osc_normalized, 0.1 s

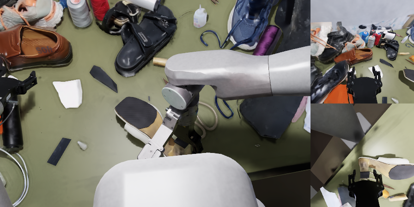R 250 -63 96, -26 0 -97, 67 72 -18, 70. L 459 328 165, 76 -23 -60, -28 -96 1, 70. Camera 60 31 1064, 30 -4 -95, -12 -99 0

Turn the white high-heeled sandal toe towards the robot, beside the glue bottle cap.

[0.005, 0.001, -0.010, 0.001, -0.005, 0.001, -1.00, 0.000, 0.000, 0.000, 0.000, 0.000, 0.000, -1.00]
